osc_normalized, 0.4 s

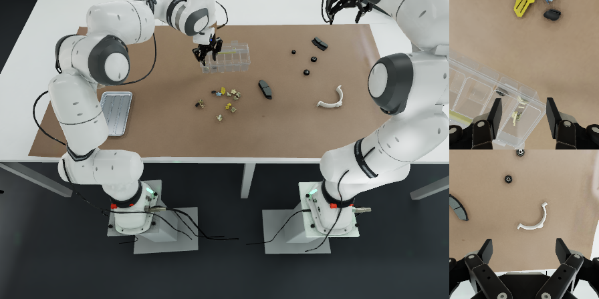R 520 -410 337, -6 -6 -100, -3 -100 6, 87. L 581 98 95, 0 1 -100, -55 84 0, 53. Camera -302 3 987, 43 2 -90, 1 -100 -2

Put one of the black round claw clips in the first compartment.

[0.000, 0.000, 0.000, 0.000, 0.000, 0.000, -1.00, -0.210, -0.053, 0.010, -0.007, -0.003, 0.442, -0.23]
